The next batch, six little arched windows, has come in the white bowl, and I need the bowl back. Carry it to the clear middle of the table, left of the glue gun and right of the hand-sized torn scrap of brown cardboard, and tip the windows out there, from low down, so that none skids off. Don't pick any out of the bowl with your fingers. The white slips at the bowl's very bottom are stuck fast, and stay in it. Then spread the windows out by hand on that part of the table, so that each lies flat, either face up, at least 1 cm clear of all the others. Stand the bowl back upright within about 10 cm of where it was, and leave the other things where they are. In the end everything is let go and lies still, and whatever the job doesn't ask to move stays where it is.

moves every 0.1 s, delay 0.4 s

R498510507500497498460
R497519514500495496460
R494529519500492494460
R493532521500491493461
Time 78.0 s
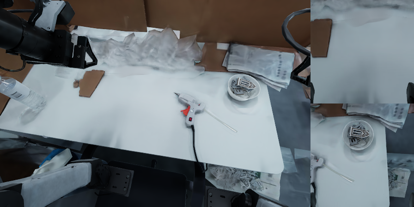C563 R578560294510588546597501477088 L444564321511589545598498481098

R494528516500492492473
R495527516500491492492
R495528518501491491500
R494530520500490491500
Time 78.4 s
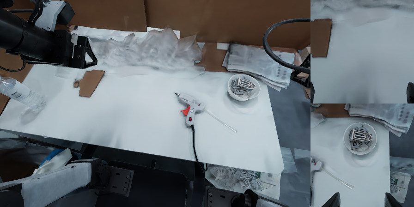C563 R576569300509588547599498484029 L444564321511589545598498481098

R494533520499490491500
R495535522499490490500
R495537521498490490500
R494537520498490491500
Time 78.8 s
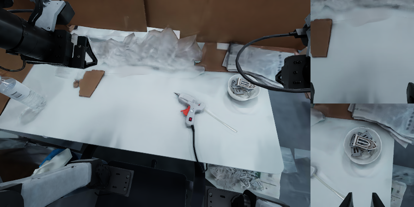C563 R574580308511586550599490495021 L444564321511589545598498481098

R495537521498490491500
R494537521498490491500
R495535518498491491500
R495532513498492492500
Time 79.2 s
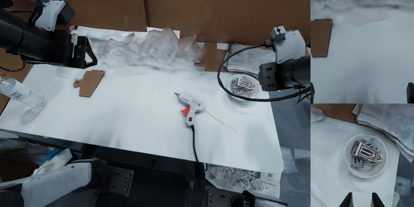C563 R572590316513585552599483504021 L444564321511589545598498481098

R496526510498493493500
R497522509498494494500
R498516507499496495500
R498514504499497496500
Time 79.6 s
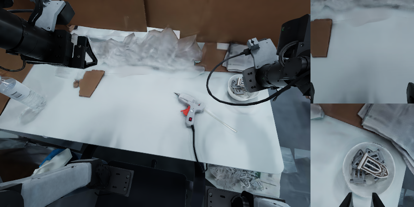C563 R570601323514584553596476513021 L444564321511589545598498481098

R498513503499497496500
R498513503499498497500
R498514502499498497500
R498513502499498497500
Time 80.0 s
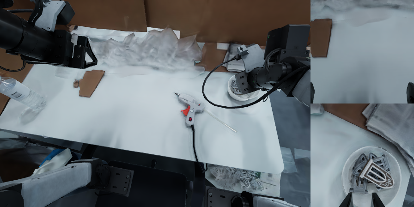C563 R569606325514584553595473517021 L444564321511589545598498481098

R497512502499498497500
R498511502499498497500
R498508501
R499506500
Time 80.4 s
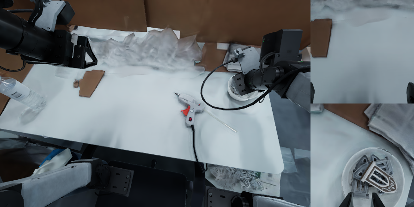C563 R569609326515583553594471519021 L444564321511589545598498481098

R499504501
R499504501
R499504501
R499503501
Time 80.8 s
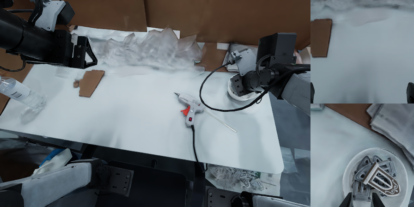C563 R568611327515583553593470520021 L444564321511589545598498481098

R499503500
R499502500
hold
hold
hold
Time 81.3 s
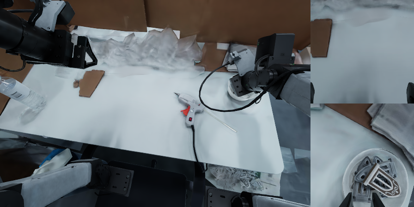C563 R568612327516583553593469521021 L444564321511589545598498481098

hold
R497504500
R495508500
R493513499
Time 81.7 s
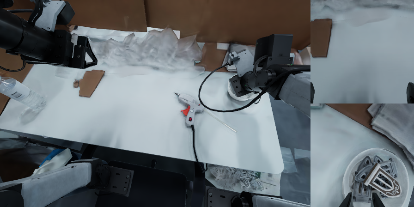C563 R568612327516583553593469521021 L444564321511589545598498481098

R492516500
R493518501
R495519501
R498519502
R499517502
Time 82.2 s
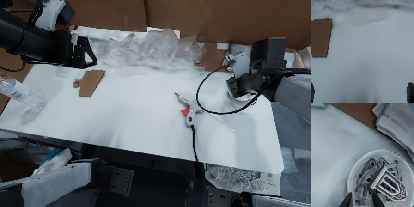C563 R566615327516583553592468523021 L444564321511589545598498481098

R500512502
R500510501
R500508502
R500509502
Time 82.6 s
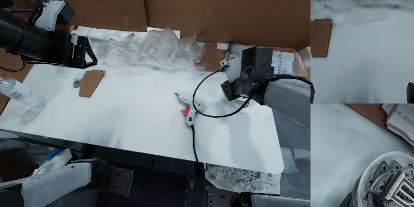C563 R564622329516583553592468523021 L444564321511589545598498481098

R500508501
R500508501
R500507501
R500507501
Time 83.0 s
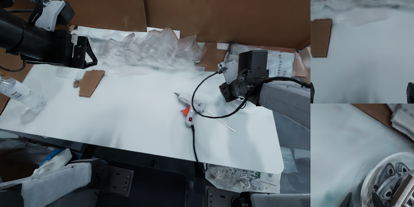C563 R564626329516583553592468523021 L444564321511589545598498481098

R500504500
hold
hold
hold
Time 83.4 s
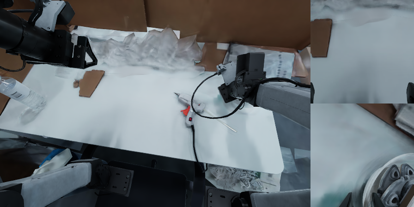C563 R564628330516583553592468523021 L444564321511589545598498481098

R500500500501502502480
R500500500501501501480
R499501499500501502495
R499501499500500501495
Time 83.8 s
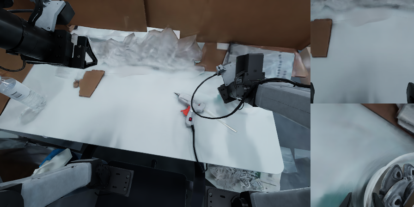C563 R564628330516583553592468523021 L444564321511589545598498481098

R499501499499500501495
hold
hold
hold
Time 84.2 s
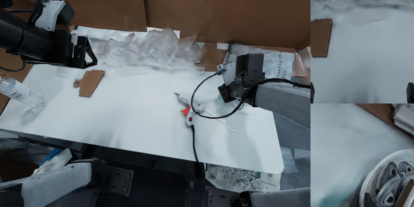C563 R565628330517583553592468520007 L444564321511589545598498481098

hold
R499494499 L497500499
R499487499 L493500498500498500500
R496478501 L489500497
R493470502 L485500495500497500500
R486461505505500500495 L484500494500497500500
R481453508507501500495 L485500493500497499500
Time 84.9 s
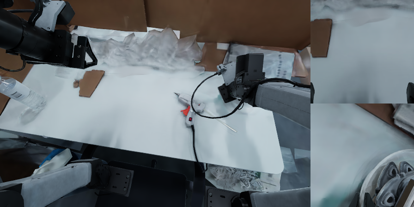C563 R565628330517584552593468521007 L444564321511589545598498481098

R474448511510502499495 L485499492
R471443515513504499495 L486498491501498498500
R468448513513505498495 L487497492
R468454510512507498495 L488497492502499498500
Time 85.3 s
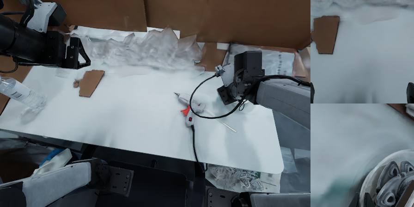C563 R560626324514589544593473525007 L437565321507589545599499487098

R479461511511507498495 L494496494
R479464510511508498495 L495497494502500498500
R476466510512508497495 L493497493502499498500
R478468510511506498495 L494497493
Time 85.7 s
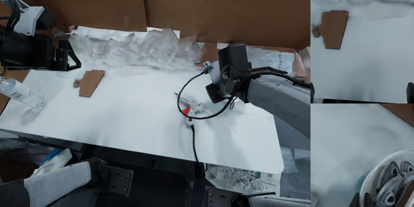C563 R545618323513589545593473526007 L430565319504590544600499492098

R475471510511507498495 L493496493502500498500
R473474509510508498495 L492496493502499498500
R475477510510507498495 L494496494
R473481509509507498495 L494496495502500498500
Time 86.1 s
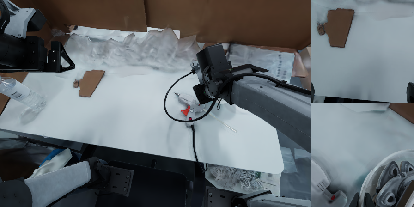C563 R536616322514588545593472524006 L427565318503589545600500494098

R472482508509508498495 L492496495502499498500
R475481510509507498495 L494496496
R472480510510507499495 L493495496502500498500
R470480509510507499495 L492495496502500498500
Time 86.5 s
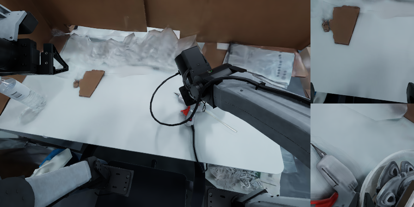C563 R526614320516587546593471521006 L423565316502590544600499497098

R473480510510506499495 L493495498503500498500
R470481509509507500495 L492494500503500499500
R469481509509507499495 L491494499503499499500
R471481510510506500495 L492494500503499499500
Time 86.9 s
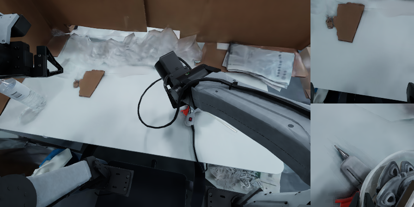C563 R515615318519587545594470519006 L419566314501590544600499500098

R468482509510506500495 L491493499503499499500
R467481508509507500495 L490493499504499499500
R470482510510506500495 L491492500504499499500
R468483509510506501495 L491491500504500499500
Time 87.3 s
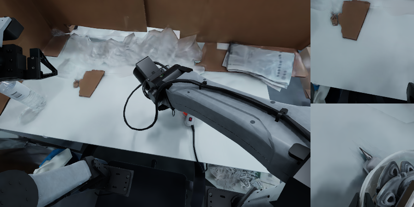C563 R504615316520587545594470517006 L415566313500590543600499503098

R466482508510506500495 L490491501504500499500
R470482509510505500495 L491491501504500499500
R466484508510505501495 L492491501504500499500
R465483507510505501495 L491491500504499499500
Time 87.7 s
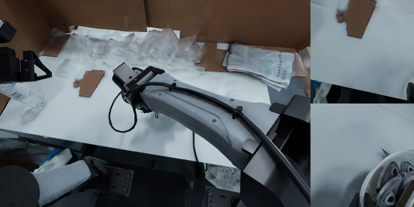C563 R494615315522587544594470514006 L411566312499590543600499506098

R469484509510505501495 L492491501504499500500
R466487507509504502495 L494491501504500500500
R464488507509504502495 L494490501504500500500
R469488508509504503495 L495490502504500500500
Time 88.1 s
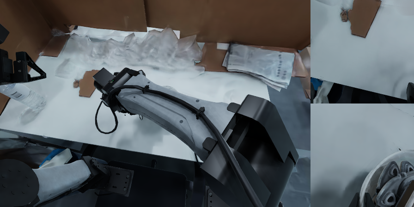C563 R481615313524587544594469511006 L406567311498590543600498509098

R467492506508503504495 L498491502504501499500
R468493506507503504495 L500491503504501499500
R470493507507502504495 L501491503504501499500
R473495504506502505495 L501491504504501500500
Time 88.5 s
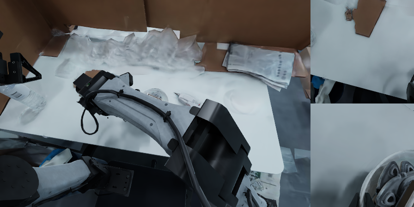C563 R471616312524587543595470509006 L404566310497590543599499511098

R476494504505501505495 L502491503504501500500
R478493505505501505495 L502493502504501500500
R482493506505501504495 L501495501
R485493505504501503495 L501497501
